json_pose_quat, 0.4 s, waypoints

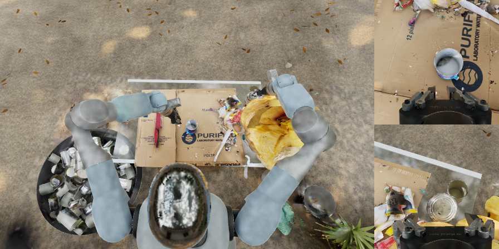R 701 -393 600, 41 15 -90, 34 -94 0, 90. L 543 47 554, 12 -32 -94, -98 -19 -7, 23. Camera -26 -28 1692, 43 3 -90, 2 -100 -2
{"right": {"position": [0.701, -0.393, 0.600], "rotation": [0.040, -0.960, -0.165, -0.221], "gripper": 0.090}, "left": {"position": [0.543, 0.047, 0.554], "rotation": [0.083, 0.755, -0.632, 0.152], "gripper": 0.023}}

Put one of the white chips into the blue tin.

{"right": {"position": [0.700, -0.393, 0.600], "rotation": [0.040, -0.960, -0.166, -0.221]}, "left": {"position": [0.569, 0.086, 0.518], "rotation": [0.063, 0.599, -0.797, 0.049], "gripper": 0.021}}
